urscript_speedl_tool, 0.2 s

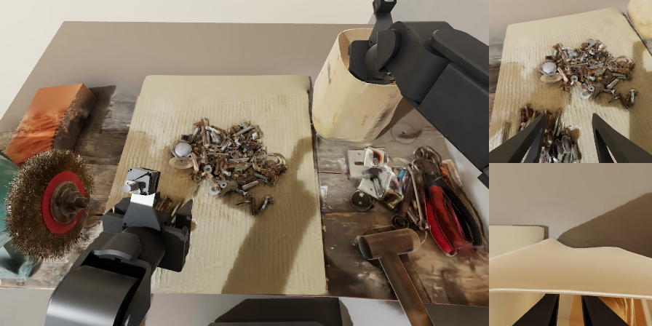R 231 389 383, -1 84 54, 100 0 2, 22. L -104 384 110, 16 63 76, 97 2 -22, 49. Camera 507, 1 91 42, 100 -1 0

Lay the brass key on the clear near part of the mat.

speedl(in_tool([0.043, -0.004, -0.064, 0.00, -0.15, -0.01]), a=5) # right
rq_move(197) # right
speedl(in_tool([0.007, 0.042, 0.060, -0.33, -0.57, 0.31]), a=5) # left
rq_move(184) # left
